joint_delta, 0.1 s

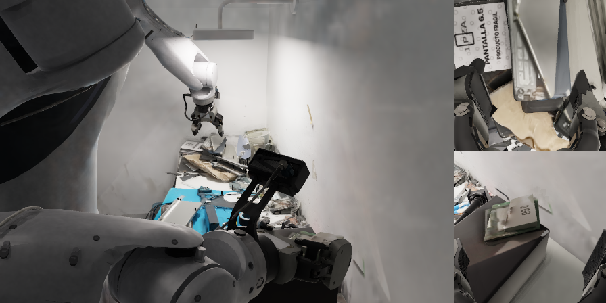R joints -143 -85 127 -131 -65 -38 -1, 254 -343 193, 94 25 -25, 26 -97 -1, 121. L joints -15 -58 63 -56 -81 32 -14, 567 471 98, 30 32 -90, 69 -72 -2, 79. Camera -85 -668 483, 51 80 -33, 84 -54 0

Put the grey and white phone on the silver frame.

L512489501530503495482501
